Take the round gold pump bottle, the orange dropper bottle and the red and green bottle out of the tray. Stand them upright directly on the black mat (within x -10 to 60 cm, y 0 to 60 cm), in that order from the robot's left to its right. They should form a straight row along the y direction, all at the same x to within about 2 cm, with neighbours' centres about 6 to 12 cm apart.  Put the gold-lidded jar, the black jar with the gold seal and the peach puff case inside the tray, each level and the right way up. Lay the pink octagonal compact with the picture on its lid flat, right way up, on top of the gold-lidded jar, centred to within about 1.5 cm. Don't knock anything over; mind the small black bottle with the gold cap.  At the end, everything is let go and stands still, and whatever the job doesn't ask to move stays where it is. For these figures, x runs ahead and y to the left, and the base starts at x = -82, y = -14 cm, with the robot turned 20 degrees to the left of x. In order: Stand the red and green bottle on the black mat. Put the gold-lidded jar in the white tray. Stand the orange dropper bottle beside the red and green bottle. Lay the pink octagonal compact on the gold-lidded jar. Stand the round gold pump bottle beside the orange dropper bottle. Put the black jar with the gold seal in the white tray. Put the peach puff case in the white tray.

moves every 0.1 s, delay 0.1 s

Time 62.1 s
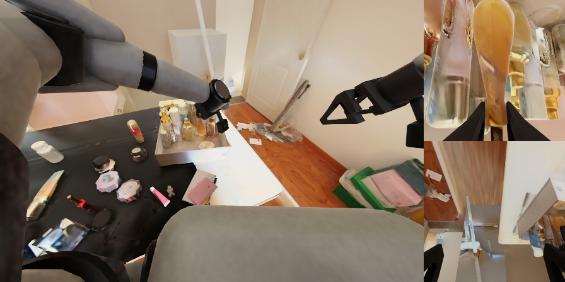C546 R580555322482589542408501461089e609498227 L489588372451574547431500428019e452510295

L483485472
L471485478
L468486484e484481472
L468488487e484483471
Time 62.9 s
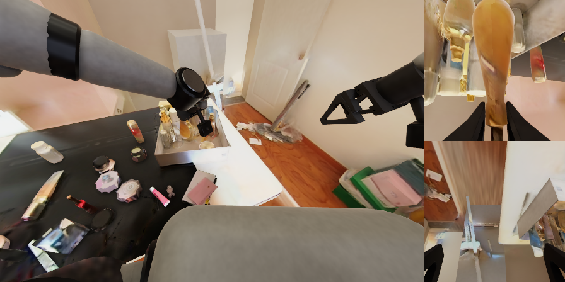C545 R576550325482589542408501460089e605493229 L467573359451574546431499427019e436494278

L472493495501503500500
L463490493501503500500
L472493495
L474493497
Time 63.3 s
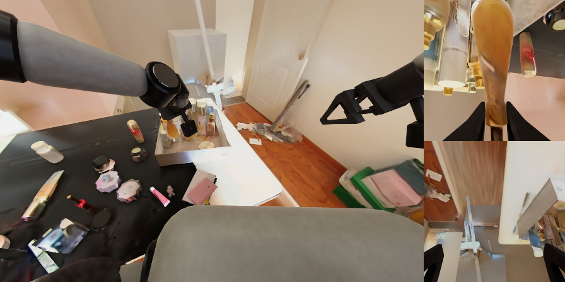C546 R580555322482589542408501460089e609498227 L460576354452574547429499429019e434498266

L472493498501503500500
L461492496501503500500
L470494497
L470494499502501500500
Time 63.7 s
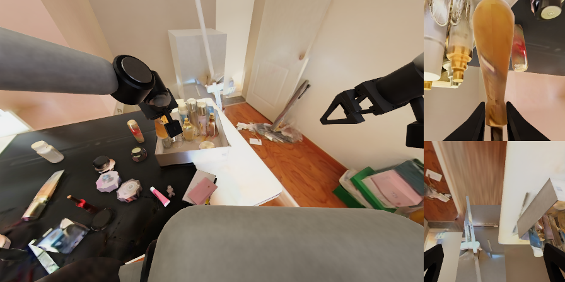C546 R580555322482589542408501460089e609498227 L449574353454575548426499432019e430498257

L469495500502503500500
L458494499501502500500
L468497499
L471498500501501500500
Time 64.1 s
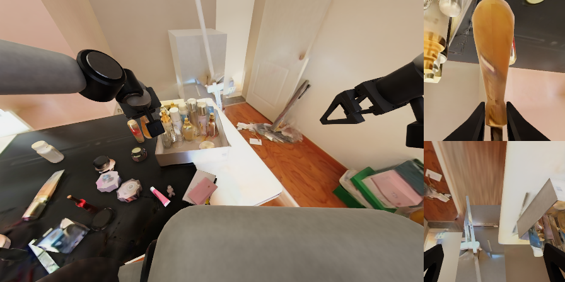C546 R580555322482589542408501460089e609498227 L437573352456574550424499435019e428499250

L469499502501503500500
L458499500501502500500
L469500499
L473505501
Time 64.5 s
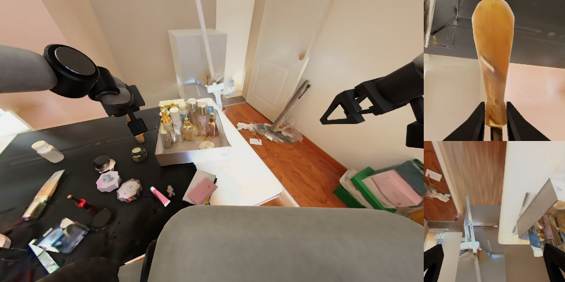C546 R580555322482589542408501460089e609498227 L426571353458574553422500437019e426500246

L469509504500502500500
L460508505500503501500
L473508501
L476511504
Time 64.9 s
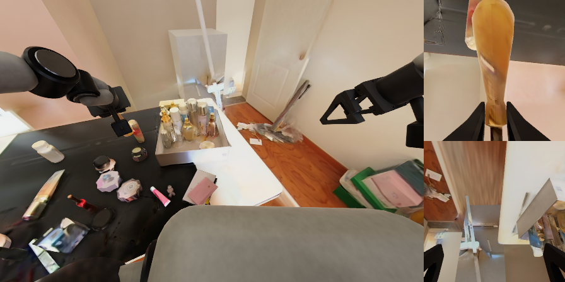C546 R580555322482589542408501460089e609498227 L413574354459574554420499440019e425502247

L474516509500502499500
L466518512501502500500
L478516505
L484519507
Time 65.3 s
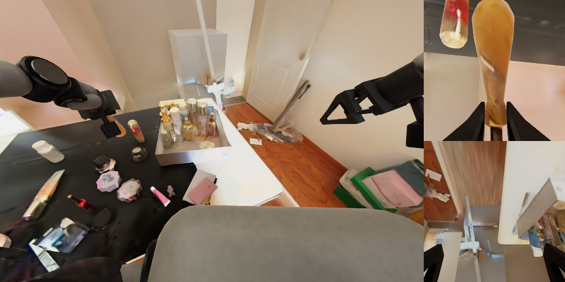C546 R580555322482589542408501461089e609498227 L403578358460573555419501441019e425503251

L482522513500503500500
L475526517
L483523508
L489524510
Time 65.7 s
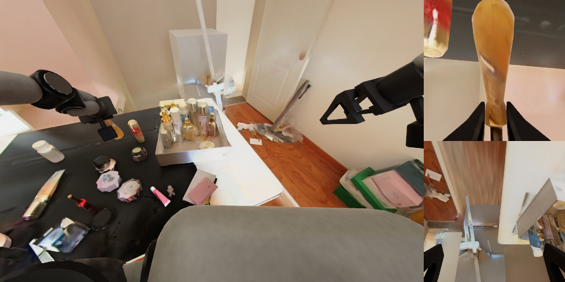C546 R580555322482589542408501461089e609498227 L395587362461574555418500442019e424507260

L488526515
L484530518
L490536510
L495534508
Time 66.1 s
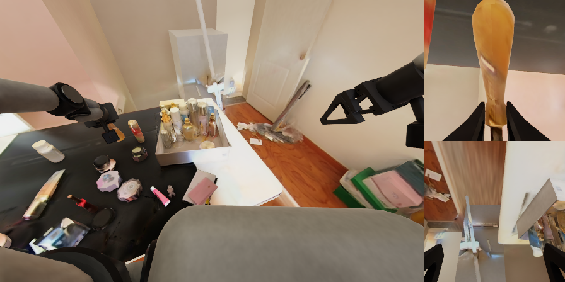C546 R580555322482589542408501461089e609498227 L391595368461573556418501443019e424511267

L499528504
L499521502
L499512500
L498506500
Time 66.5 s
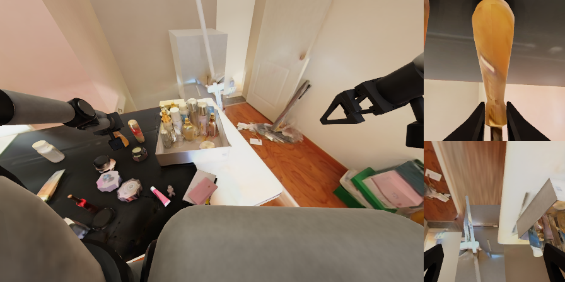C546 R580555322482589542408501461089e609498227 L391605369462574555418501443019e425516273

L498503500500500500517
L499501501500500500517
L499501500500501500512
L500503499
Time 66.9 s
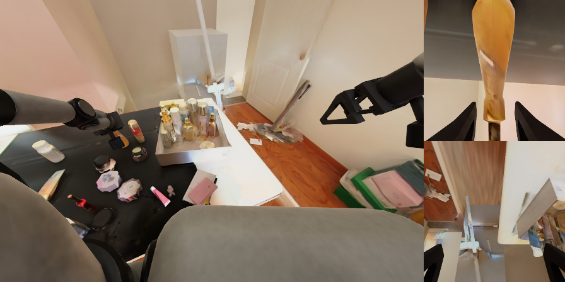C546 R580555322482589542408501461089e609498227 L391605370462573556418501443034e425516273

L499504498
L499504498
L500504498
L503491494
L506479490
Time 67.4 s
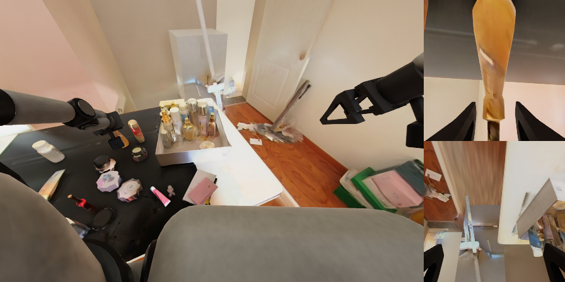C546 R580555322482589542408501461089e609498227 L391604370462573556418501443035e425516272

L507468488
L504466488
L502482490
L500496494
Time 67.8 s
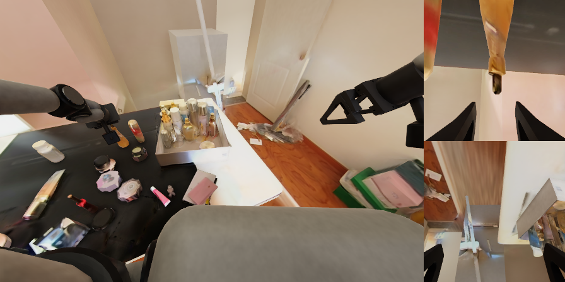C546 R580555322482589542408501461089e609498227 L393592367462573557417501444035e424510266

L500505496
L500507495
L500507495
L501507495
L500507495
L500507495
L500507495
L500506496
L500506496
L500506496
L500506496
L500506495
L500506496
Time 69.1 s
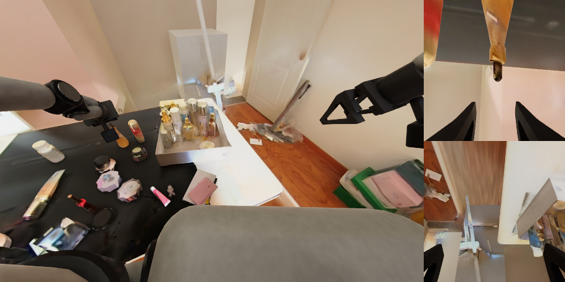C546 R580555322482589542408501461089e609498227 L393591367462572558417502444035e424509264

L500504497
L500503498
L500503498
L500503498
L500503498
L500503498
L500502498
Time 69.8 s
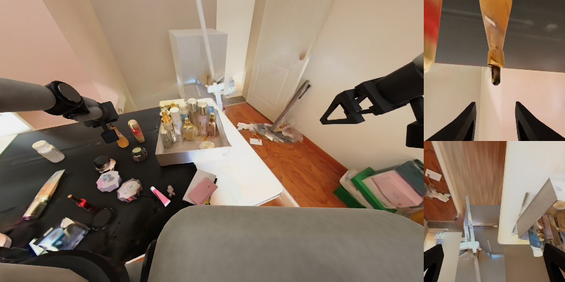C546 R580555322482589542408501461089e609498227 L393591366462573557417501444035e424509264

hold
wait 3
L503496493498499499500
L506492487497499498500
L507493476495499496511
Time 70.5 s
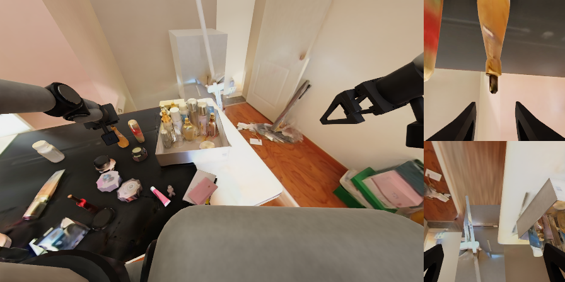C546 R580555322482589542408501461089e609498227 L394593363463575554418500443035e424509263

L506490471494498495511
L506495470494498495506
L506497470493498495510
L507499469491498493510
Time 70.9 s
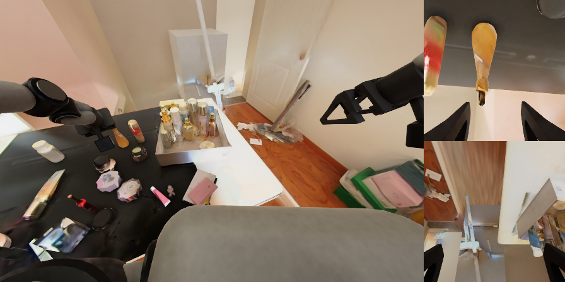C546 R580555322482589542408501461089e609498227 L397593351468583545419501442047e423506255

L506499473492498494506
L504501473492498494510
L507504469490498492510
L504503474492498493506
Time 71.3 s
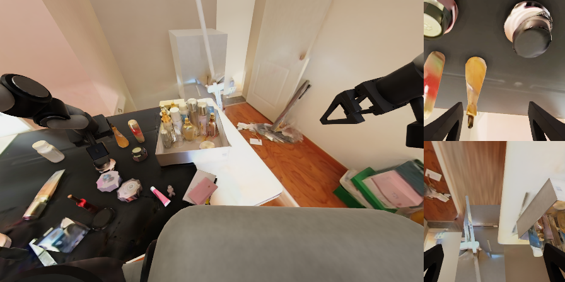C546 R580555322482589542408501461089e609498227 L401596337477593530421500439063e423505249

L501505476493498494510
L501509473491498493509
L500509475492497494506
L496513479493497494510
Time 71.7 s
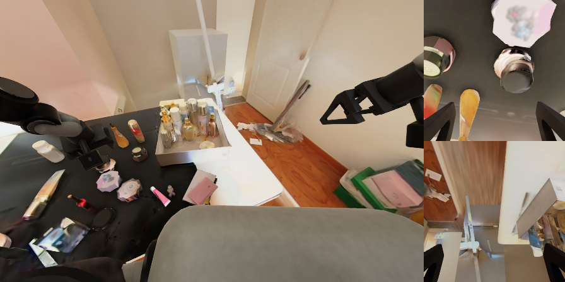C546 R580555322482589542408501461089e609498227 L403599328485597520421501438072e422506247

L498521477491498493510
L497524477491498493506
L500513489495499496500
L500511496497499497508
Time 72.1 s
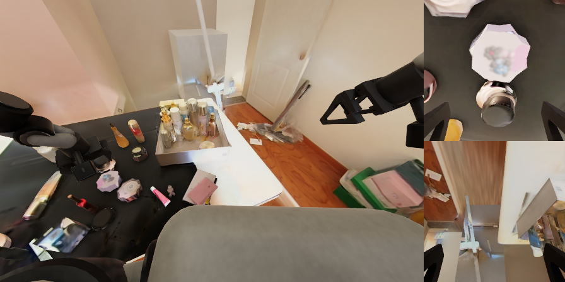C546 R580555322482589542408501461089e609498227 L402606318493599508424500436082e422507249

L500513499498499497508
L500515498497499497505
L500512499498500498500
L500508501499500498500
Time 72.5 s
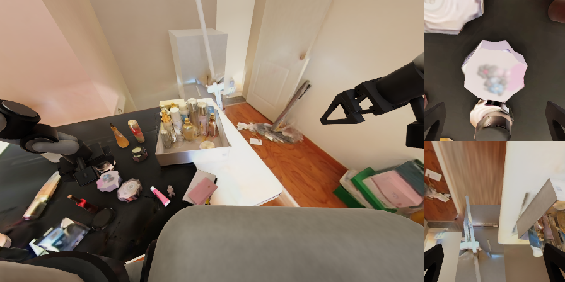C546 R580555322482589542408501461089e609498227 L402612316497600503425500434089e421509253

L499506502499500499500
L498505502499500499500
L499504502
L499504502499500499500
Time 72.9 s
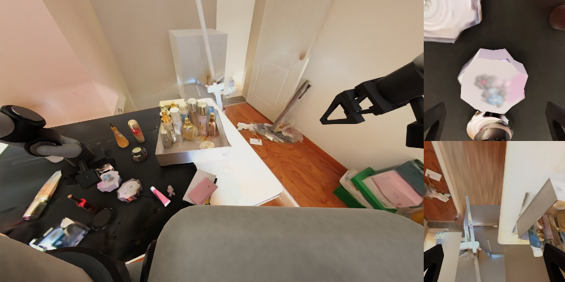C546 R580555322482589542408501461089e609498227 L403616315499600501425500434089e421510255

L499504502
L499503503
L499500504
L499499504
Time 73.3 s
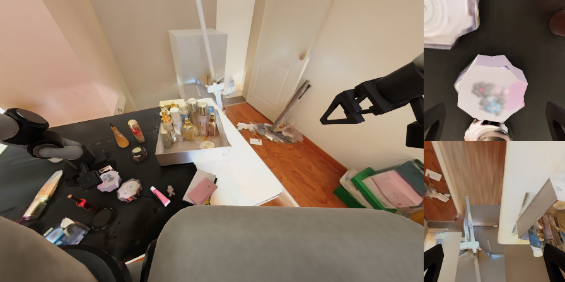C546 R580555322482589542408501461089e609498227 L403618314500600499425500434089e421511257

L498498504
L498498504
L498498504
L498498504
L498498504
L498498504
L499498503
L499499501
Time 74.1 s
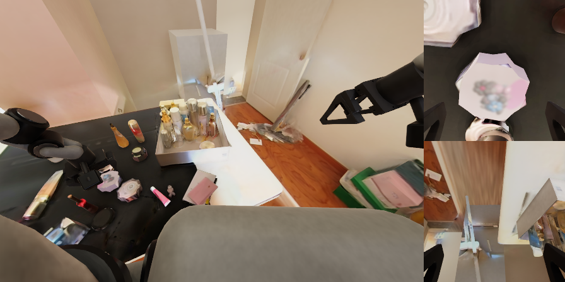C546 R580555322482589542408501461089e609498227 L403618315500600500425500434089e421512258

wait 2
L500512502500504500500
L500525503500509500500
L502530501499507500500
L503525499
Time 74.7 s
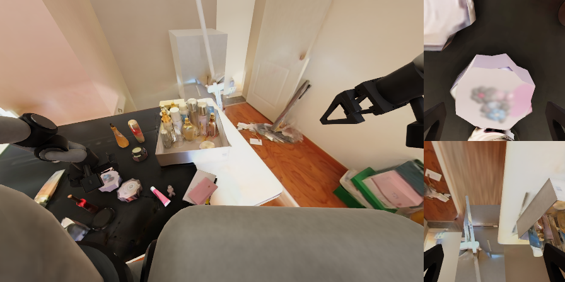C546 R580555322482589542408501461089e609498227 L403625316500600500420500440089e421514261

L500513500
L499505500
L499500502500500500495
L499499502500500500495
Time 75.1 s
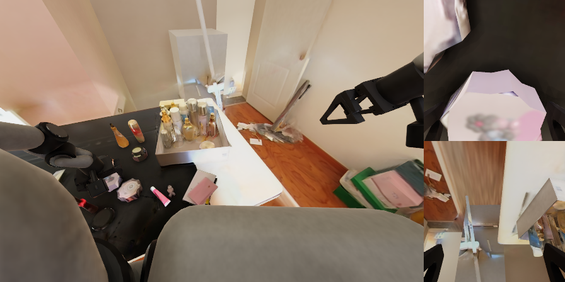C546 R580555322482589542408501461089e609498227 L403629315500600500420500440088e421517264

L500499501500500500490
L500499500500500500490
L501499500500500500490
L501499500500500500490
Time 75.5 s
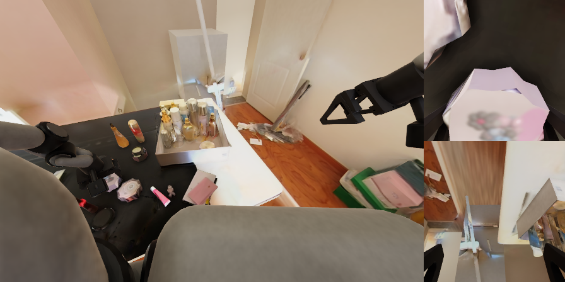C546 R580555322482589542408501461089e609498227 L403629316500600500420500440076e421517264

L500499500500500500495
L500499500500500500495
L501483500500500500495
L501468500500500500505
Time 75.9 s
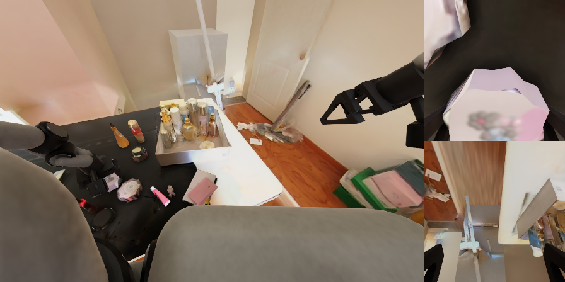C546 R580555322482589542408501461089e609498227 L403628315500600499420500440075e421515263

L508450505
L515443510
L530446517
L536453521
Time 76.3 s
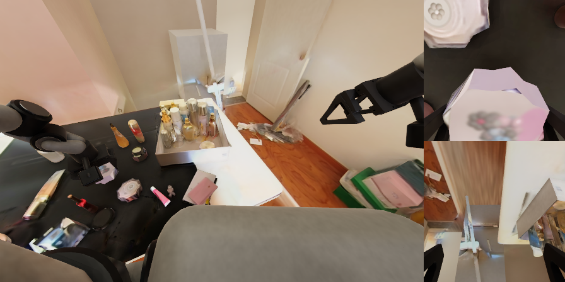C546 R580555322482589542408501461089e609498227 L408609318500600499421499439075e422509257

L526472515
L510488506
L501497500
L500499498
